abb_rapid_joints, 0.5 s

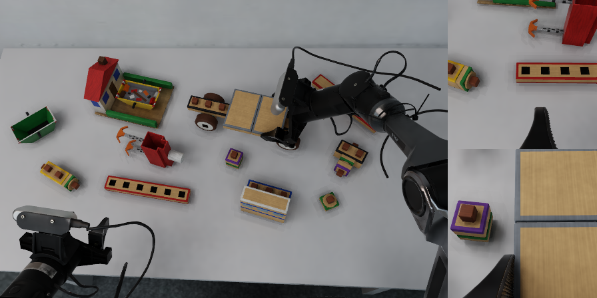R joints 13 119 -81 57 46 -99, 429 -62 81, 20 67 -71, 96 -27 2, 95. L joints -3 21 -20 -6 43 9, 171 274 172, 75 -11 -65, -17 -99 -2, 56. Camera 1 -6 849, 41 6 -91, 1 -100 -6
T_ROB_R: MoveAbsJ [13.4,119.4,-80.9,57.3,46.4,-99.0], vmax, fine, tool0;
T_ROB_R: g_MoveTo 95.0;
T_ROB_L: MoveAbsJ [-2.8,21.4,-19.6,-6.3,42.6,8.8], vmax, fine, tool0;
T_ROB_L: g_MoveTo 56.3;

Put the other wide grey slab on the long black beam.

T_ROB_R: MoveAbsJ [13.2,120.2,-79.9,58.8,45.4,-101.0], vmax, fine, tool0;
T_ROB_R: g_MoveTo 53.6;
T_ROB_L: g_MoveTo 56.7;
